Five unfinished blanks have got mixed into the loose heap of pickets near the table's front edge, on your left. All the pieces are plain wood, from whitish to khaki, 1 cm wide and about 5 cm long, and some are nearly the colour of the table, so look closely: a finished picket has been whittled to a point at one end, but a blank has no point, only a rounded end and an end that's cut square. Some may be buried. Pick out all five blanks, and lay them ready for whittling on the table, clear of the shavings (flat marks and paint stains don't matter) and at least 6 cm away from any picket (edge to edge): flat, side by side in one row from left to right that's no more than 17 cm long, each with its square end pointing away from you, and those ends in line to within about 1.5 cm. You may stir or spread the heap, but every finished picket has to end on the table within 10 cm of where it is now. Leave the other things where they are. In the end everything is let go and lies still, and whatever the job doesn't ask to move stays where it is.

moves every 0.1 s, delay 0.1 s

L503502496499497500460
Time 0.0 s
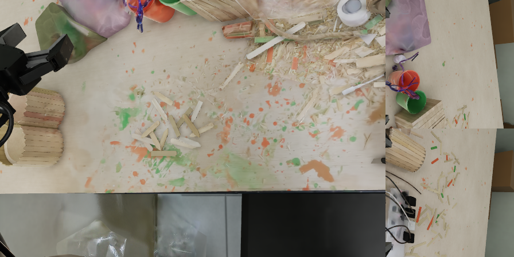C561 R530620308483556581597497523107e522614191 L366625312524558577595500470107e360612193

L506504491498495500460
L516513481493490501460
L521521473487485502460
L530526470484484501460
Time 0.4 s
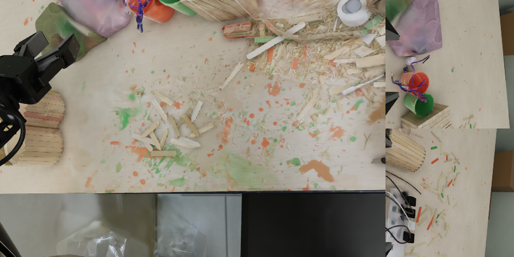C561 R530620308483556581597497523107e522614191 L368629306512566575599500483060e366614192

L530529471487484500464
L522518483489491498479e482498507
L521522479485489497491e478501514
L514529471480482498500e491504515
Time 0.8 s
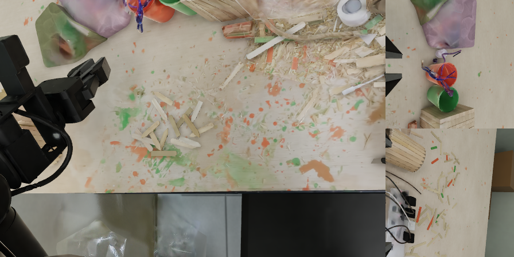C561 R530620308483556581597497523107e522614191 L379640296500576565600500500019e378616191

L522540459475476496500e515505506
L531549452471474493500e522502500
L533555450470473492500e518498492
L538562445469473490500e516495484
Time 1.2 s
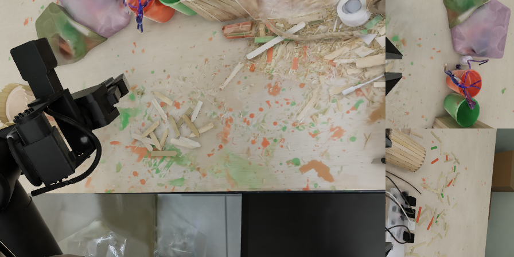C561 R530620308483556581597497523107e522614191 L383650289489586551598500521018e381617191

L534554451476479491500e510492480
L524532471489491495500
L508510491498497499500
L504504496e497498496
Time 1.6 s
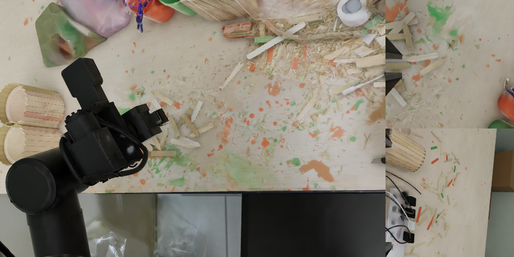C561 R530620308483556581597497523107e522614191 L392666275487596525590501544018e385615186

Le495499498
hold
hold
hold
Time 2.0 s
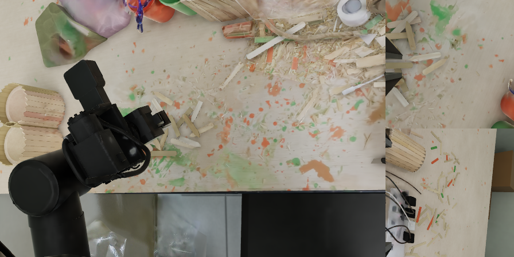C561 R530620308483556581597497523107e522614191 L392666274487596525590500545018e384614185

L501502501
L499504502
L498505503e479499501
L497505503e473498502
L499503501
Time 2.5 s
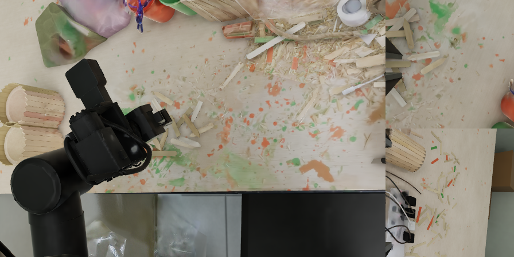C561 R530620308483556581597497523107e522614191 L392668275487596525589500545018e380614185

L499503501
L498504502500499500500e480497503
L497505503e474497504
L498506502
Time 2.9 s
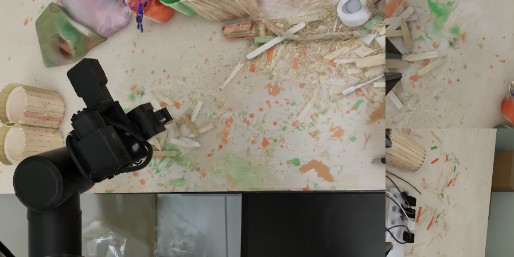C561 R530620308483556581597497523107e522614191 L391669276487596525589500546018e374614186

L500503502
L499503503
L498504503e483497505
L497505503500499500500e480497505
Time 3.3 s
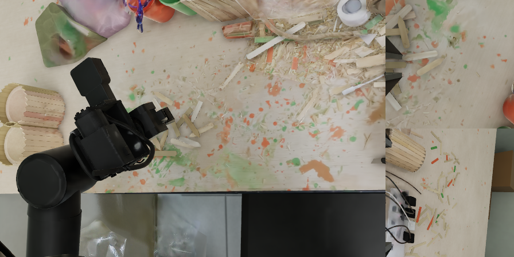C561 R530620308483556581597497523107e522614191 L391671276488596525589500545018e370613187

L498505503
L499503502
L498502503
L498504503
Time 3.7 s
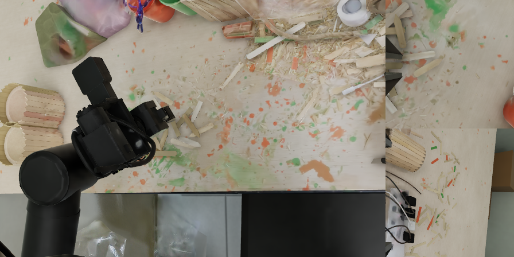C561 R530620308483556581597497523107e522614191 L391673277488596524589500546018e366612189

L497505504501499501500e491499504
L497505504e490498505
L498503502
L499502501
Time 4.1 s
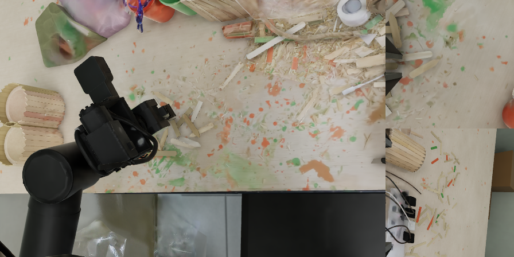C561 R530620308483556581597497523107e522614191 L390675278487596525589500547018e364612190

L499502501
L499502501
L499502501
L499502501
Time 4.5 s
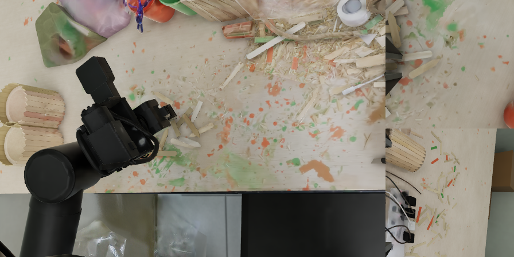C561 R530620308483556581597497523107e522614191 L390675278487596525589500546018e363612190

L499502501
Le494499503
L500501501e494499503
L500501501
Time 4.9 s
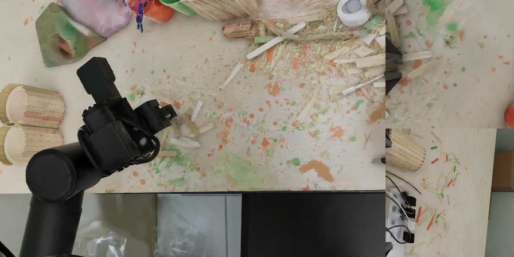C561 R530620308483556581597497523107e522614191 L390676278487596525588500547018e363612190

L500502500
L499502501
hold
L499501501
